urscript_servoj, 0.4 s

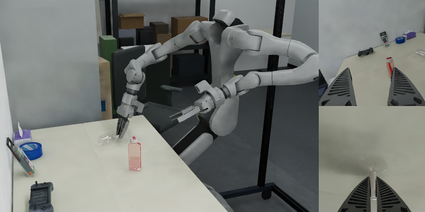R joints -38 -48 -65 -101 -68 51 56, 528 -138 45, 33 9 -94, -28 96 0, 15. L joints 167 45 -22 -164 -25 20 35, 362 265 275, 93 2 -37, -11 -95 -31, 118. Camera 947 1693 898, -31 -89 -34, -94 33 0
servoj([-0.6605, -0.8384, -1.1272, -1.7596, -1.1796, 0.8926, 0.9766]) # right
rq_move(223) # right
servoj([2.9179, 0.7841, -0.3871, -2.8682, -0.4376, 0.3461, 0.6029]) # left
rq_move(3) # left

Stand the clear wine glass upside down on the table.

servoj([-0.7125, -0.9498, -1.0123, -1.9586, -0.9900, 0.7042, 1.1154]) # right
rq_move(255) # right
servoj([2.9004, 0.7436, -0.3692, -2.8738, -0.4080, 0.3643, 0.5659]) # left
